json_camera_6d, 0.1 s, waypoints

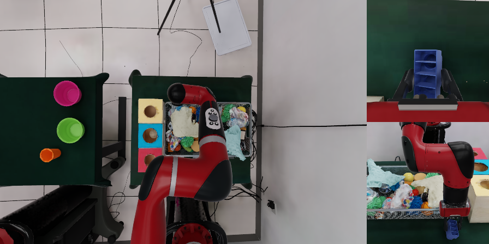R -33 -178 989, -2 -18 98, 100 -2 2, 36. Camera 1036, 2 -1 -100
{"arm": {"position": [-0.033, -0.178, 0.989], "rotation": [-0.013, -0.983, -0.183, 1.000, -0.017, 0.018], "gripper": 0.036}}

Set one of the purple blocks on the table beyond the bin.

{"arm": {"position": [-0.032, -0.179, 1.007], "rotation": [-0.010, -0.983, -0.186, 1.000, -0.014, 0.021], "gripper": 0.000}}
